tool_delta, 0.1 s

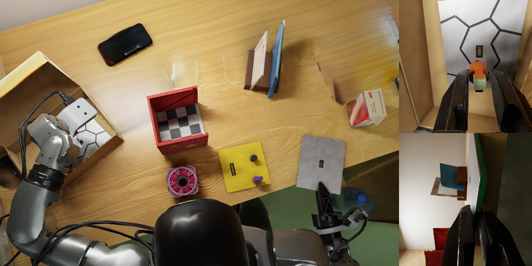R 294 939 49, -13 1 99, 1 100 -1, 4. L -293 864 153, -5 99 10, 72 10 -69, 17. Camera 942, 0 98 19, 100 0 0

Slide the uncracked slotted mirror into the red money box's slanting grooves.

R499500502500499501496 L500500500500500500483
